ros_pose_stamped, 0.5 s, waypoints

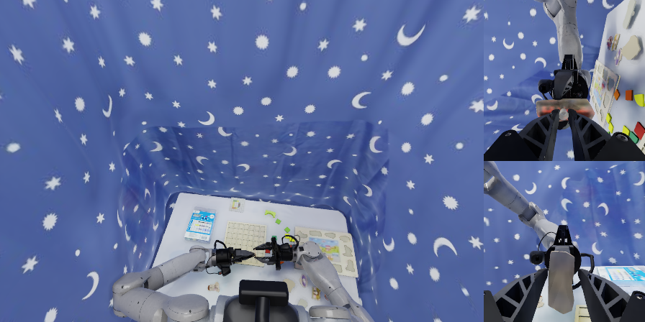R 294 -13 159, -11 99 12, 99 12 -9, 38. L 295 13 157, 10 -99 4, -9 -4 -100, 10. Camera -58 62 1242, 64 2 -77, 5 -100 2
right_pose: {position: {x: 0.2943, y: -0.0130, z: 0.1588}, orientation: {x: -0.462, y: -0.474, z: -0.474, w: 0.580}}
right_gripper: {position: 0.0384}
left_pose: {position: {x: 0.2950, y: 0.0134, z: 0.1572}, orientation: {x: -0.067, y: 0.691, z: -0.720, w: 0.005}}
left_gripper: {position: 0.0099}

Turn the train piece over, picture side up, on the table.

right_pose: {position: {x: 0.2830, y: -0.0491, z: 0.1417}, orientation: {x: -0.475, y: -0.578, z: -0.415, w: 0.518}}
right_gripper: {position: 0.0469}
left_pose: {position: {x: 0.2803, y: 0.0327, z: 0.1400}, orientation: {x: -0.022, y: 0.775, z: -0.631, w: 0.003}}
left_gripper: {position: 0.0028}
